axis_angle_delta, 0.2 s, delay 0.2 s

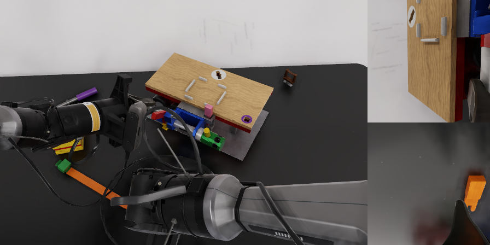R 225 34 49, 33 -12 -94, 31 95 -1, 33. L 433 104 98, 60 -65 -47, -42 25 -87, 11. Camera 14 19 567, 62 2 -78, -1 -100 -3

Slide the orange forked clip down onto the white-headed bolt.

right position: 0.7 -0.3 -2.3; rotation: 0.75 -0.06 -0.66 1.4; gripper: 3.4
left position: -0.4 -0.7 0.1; rotation: -0.35 -0.10 -0.93 1.3; gripper: 0.0
